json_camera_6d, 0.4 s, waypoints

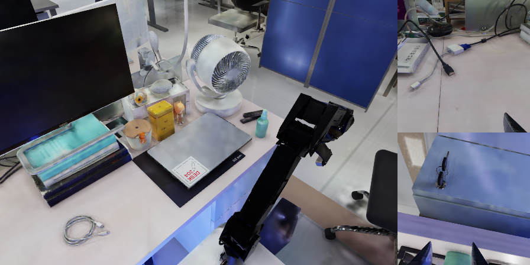R 346 48 961, -34 31 89, -62 64 -46, 30. L -501 387 442, -60 -37 71, 79 -40 46, 87. Camera 921, 0 -75 -67
{"right": {"position": [0.346, 0.048, 0.961], "rotation": [0.709, 0.705, 0.027, -0.616, 0.637, -0.463], "gripper": 0.030}, "left": {"position": [-0.501, 0.387, 0.442], "rotation": [-0.111, -0.836, -0.538, 0.790, -0.403, 0.462], "gripper": 0.087}}

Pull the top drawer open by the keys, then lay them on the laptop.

{"right": {"position": [0.361, 0.075, 1.032], "rotation": [0.525, 0.851, 0.007, -0.715, 0.446, -0.538], "gripper": 0.030}, "left": {"position": [-0.501, 0.387, 0.442], "rotation": [-0.111, -0.836, -0.538, 0.790, -0.403, 0.462], "gripper": 0.087}}
